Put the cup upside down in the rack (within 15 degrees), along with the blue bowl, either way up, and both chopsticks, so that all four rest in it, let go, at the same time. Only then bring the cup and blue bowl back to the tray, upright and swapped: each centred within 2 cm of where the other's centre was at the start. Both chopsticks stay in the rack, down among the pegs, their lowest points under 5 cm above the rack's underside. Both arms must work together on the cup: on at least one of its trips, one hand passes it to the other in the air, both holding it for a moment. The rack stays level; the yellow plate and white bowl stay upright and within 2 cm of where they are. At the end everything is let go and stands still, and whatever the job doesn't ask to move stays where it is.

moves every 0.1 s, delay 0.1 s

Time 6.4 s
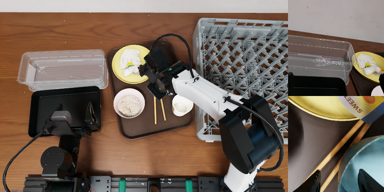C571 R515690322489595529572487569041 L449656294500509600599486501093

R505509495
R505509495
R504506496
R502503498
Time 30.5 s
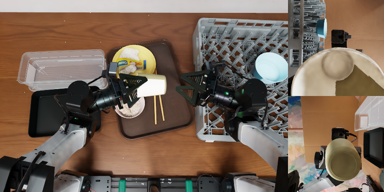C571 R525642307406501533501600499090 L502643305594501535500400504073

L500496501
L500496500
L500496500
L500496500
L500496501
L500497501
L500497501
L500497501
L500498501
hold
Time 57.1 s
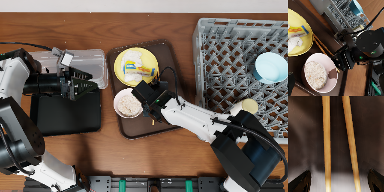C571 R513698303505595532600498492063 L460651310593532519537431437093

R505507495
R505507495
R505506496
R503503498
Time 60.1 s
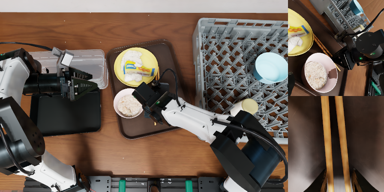C571 R514699302505595532600498492025 L460651310593532519537431437093

R499500500500500500492
R499500500500500500492
R499500501500500500492
R500500501500500500494
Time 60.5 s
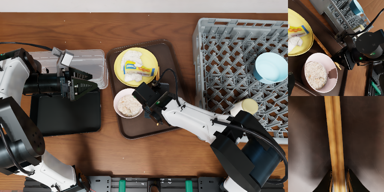C571 R514699302505595531600497492014 L460651310593532519537431437093

R499500501500500500495
R499500501500500500495
R499500501500500500495
R499500501500500500495
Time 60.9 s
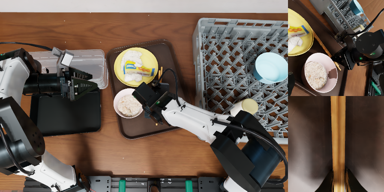C571 R514699302505595531600497492012 L460651310593532519537431437093

R499499501500500500506
hold
R499497501
R499496501
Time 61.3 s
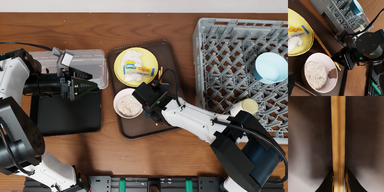C571 R514699302505595531600497492012 L460651310593532519537431437093

R501494501
R501492501
R503487501
R506482500
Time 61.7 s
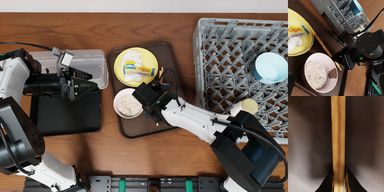C571 R515699301507595530600496492012 L460651310593532519537431437093

R508473501502500503500
R507464504503500504500
R505454506504499505500 L501500501501500501500
R503449508505499506500 L502501502501501502500
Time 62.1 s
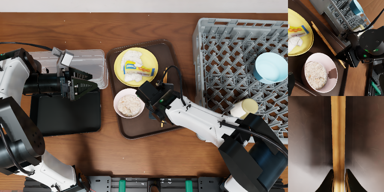C571 R520695299511596527599491492012 L460651310593532520537432437093

R498442513506499507500 L505503504502503505500
R497438514507499507500 L509504505504506508500
R494449513507499507500 L509502504504506507500
R497450512506499507500 L512502507506507510495
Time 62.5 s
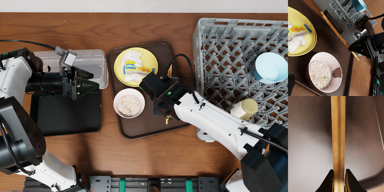C571 R522683300511596527599491492012 L461653311592536517538434435093

R502448511505499506500 L513502512509509513495
R500455511506500507500 L512499509507508511500
R504455512506499508500 L512500510508509513500
R511457509504499506500 L513503513510510516500
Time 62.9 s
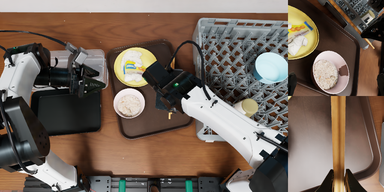C571 R524673302510596527599492492012 L465656313589544512538443428088

R521459510504499506500 L518504515512512519495
R524461510505498507500 L519506515512513520495
R531469508504497506500 L517507515511512520492
R534476507504496506500 L515507516512512520494
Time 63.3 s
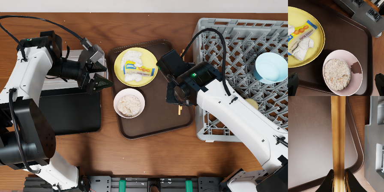C571 R533666304510596525599492490012 L471659318581558507536459416082

R524481505503496505500 L509506512508508515500
R527488501502495504500 L509508513508508514500
R531493499500495504500 L510510515509509515500
R529493499501496504500 L511509515508508513500
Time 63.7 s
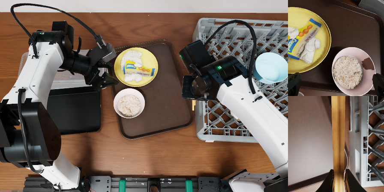C571 R544663306508597524599494490011 L474660321571570505533473409078

R529492500502495504500 L512513514508509514495
R531493500502494504500 L511516516509510515495
R527493500502495503500 L510514514508509514500
R527494501502495503500 L511517515509510515500
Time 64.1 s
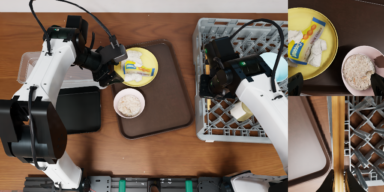C571 R556664307507598521599495490011 L479664324562579504527484405074

R527495501502495503500 L511518517510511515500
R524495500503495503500 L511517515509510514500
R519495500503495503500 L510517514508510514500
R515495501504495503500 L508516514509509513500
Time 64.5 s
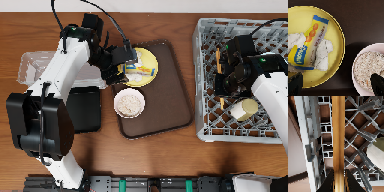C571 R565664307507598519599495491011 L482669327552585505520493402074

R514494502504496503500 L509516515509509512500
R509495502504496502500 L506513512506507510500
R506495502504497502500 L505512510505506509500
R504496502504497502500 L505509511505506507500
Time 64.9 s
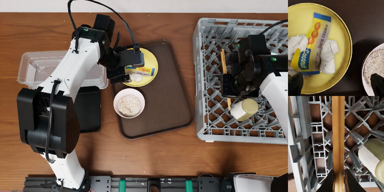C571 R571665307506598518600496493011 L484673330542590507512502401074

R505496503504498503500 L506507511506506506500
R505497503504498503500 L507508511505506506500
R503497503504498503500 L506506509505505505500
R502498502503498502500 L506507509504505505500
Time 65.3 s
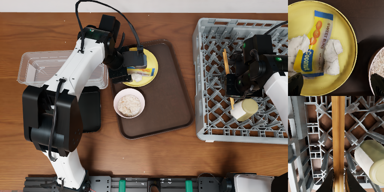C571 R574665308505598518600496494011 L485675331538592508509506401074

R501500502503499502500 L506506509504505505500
R500500502503499502500 L505505508503504504500
R499499501503499502500 L505503508503503503500
R498498502503499502500 L504501508503502502500
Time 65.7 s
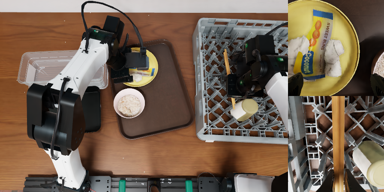C571 R575666308505598518600496495011 L486677332534594509506507400074

R498497502503499502500 L504500507503502501500
R498497502503500502500 L504500507503502501500
R498497502503500502500 L504500506502502501500
R498497501503500502500 L504500505
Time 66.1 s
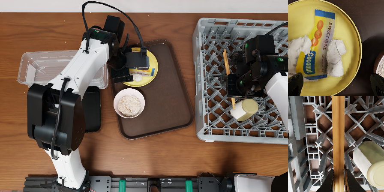C571 R575666308504598519600496495011 L486677333534594510505509401074

R499497500 L502501503
R499496500
R500495500
R500496501
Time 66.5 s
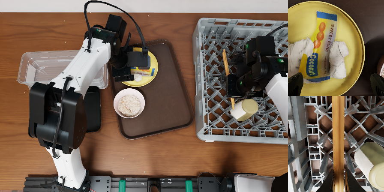C571 R575666308503598520600498495011 L487677334533594511504510401074

R500498501
hold
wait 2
R500502500 L500502500
R500504500 L500504501
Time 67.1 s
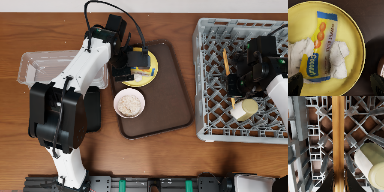C571 R575665308503598521600498495011 L487677334533594511504510401074

R500511498499500500500 L499509502500500500495
R500516498 L498515503499500500495
R500523497496500500500 L497521501497500502492
R500527497494500500500 L496527499495500504492
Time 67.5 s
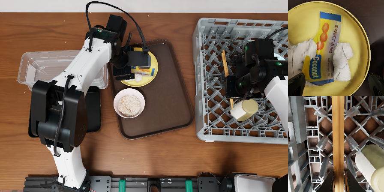C571 R575668308503598522600498495011 L487679335533593512503512401069

R500530497491500500500 L495527499493499507492
R500533496489500501500 L496523500494499508492
R500528496490500500500 L498516500495499507492
R500524498492500500500 L499512499496499506492
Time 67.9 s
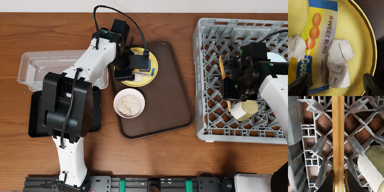C571 R575675308502599516600498495011 L486688335527596505503504400056

R500521499494500500500 L498511500496499505493
R500521498494500500500 L498510499496498504500
R500520497493500500500 L498510499496498504500
R500518498494500500500 L499509498497498503500
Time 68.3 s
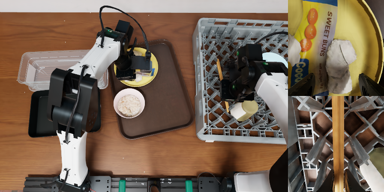C571 R575679308502599513600498495011 L486692336523597501502501400048

R500518499495500500500 L500509499498498502500
R500516499495500500500 L500507499498498502500
R500515498495500500500 L499506499498498502500
R500514498495500500500 L500505500
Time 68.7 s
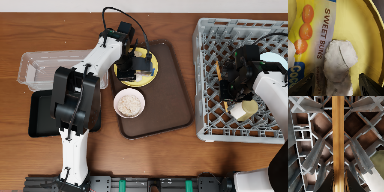C571 R575682309502599512600498495011 L486694336521598499501499400048

R500512498496500500500 L500503499
R500512497496500500500 L500502498
R500511496496500500500 L499501498
R500511496496500500500 L499501498
